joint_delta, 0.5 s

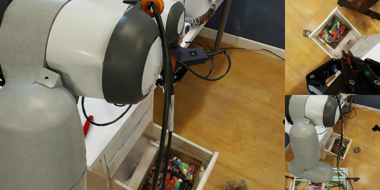R joints -13 18 -2 -116 -8 124 -28, 525 -164 151, -21 -8 -98, -33 94 -1, 10. Camera -94 -152 900, 62 6 -78, 10 -99 0

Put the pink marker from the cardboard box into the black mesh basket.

R545562514629521392616490
